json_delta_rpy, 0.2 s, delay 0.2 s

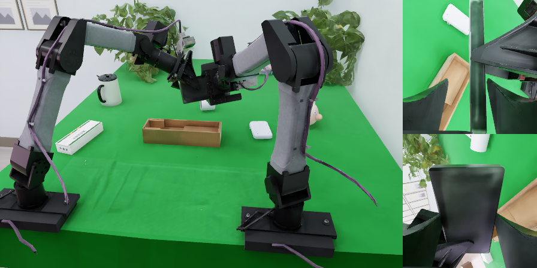R 419 -85 186, 85 19 -49, -43 -26 -86, 79. L 418 -41 184, 17 -87 -46, -74 -42 52, 61. Camera -600 -190 584, 87 11 -49, 12 -99 -1

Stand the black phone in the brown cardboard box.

{"right": {"grip": 0.44}, "left": {"position": {"x": 0.5, "y": -0.1, "z": 0.1}, "grip": 0.66}}
